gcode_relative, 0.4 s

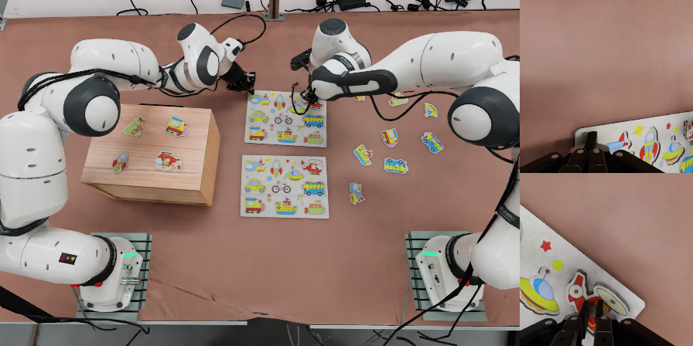R 569 -144 26, -1 0 -100, 55 -84 -1, 12. L 615 88 20, -1 -50 -86, -1 -86 50, 0. Camera -52 39 1041, 31 2 -95, 0 -100 -2

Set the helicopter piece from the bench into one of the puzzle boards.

T1 G91 G1 X0.4 Y0.0 Z-3.1 A0.0 B0.0 C0.0 S0.4
T2 G91 G1 X0.0 Y0.0 Z0.0 A0.0 B0.0 C0.0 S0.0
